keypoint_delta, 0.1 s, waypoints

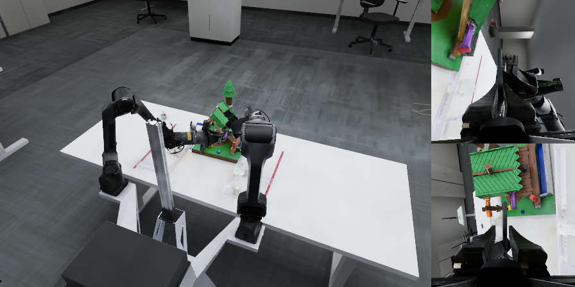R 48 727 1007, -51 64 57, 56 75 -34, 26. L 15 742 981, 95 15 27, 14 -99 6, 9. Camera 926, 0 62 78, 100 1 0

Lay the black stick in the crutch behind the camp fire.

R522478480495496500499503497 L500500500499502498503484499
